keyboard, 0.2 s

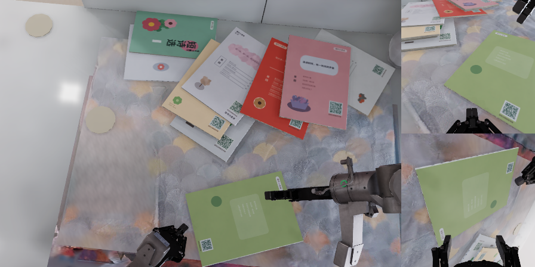R 178 880 171, -62 78 11, -78 -60 -15, 70. L -39 948 107, 59 45 67, 75 0 -67, 0. Camera 962, 0 94 34, 100 0 0

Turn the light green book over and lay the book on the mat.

R> d7 f19 s12 k1 q7 l13 L> f5
